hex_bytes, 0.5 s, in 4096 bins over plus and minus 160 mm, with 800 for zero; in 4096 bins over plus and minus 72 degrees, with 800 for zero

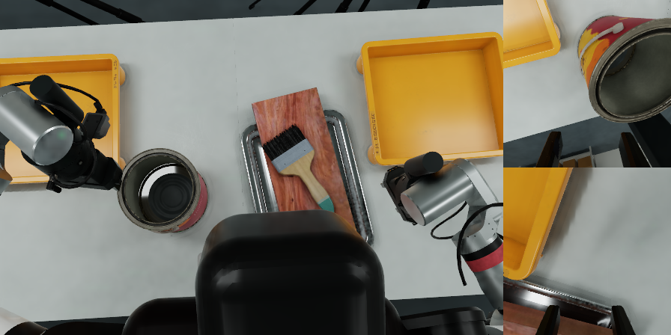R 316 1044 103, 15 98 14, 50 5 -87, 50. L -286 897 116, 21 98 -2, 97 -21 -12, 49. Camera 1147, 0 99 16, 100 0 0

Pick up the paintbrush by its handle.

64471E7C17D97E1AA700080080080080080080002A
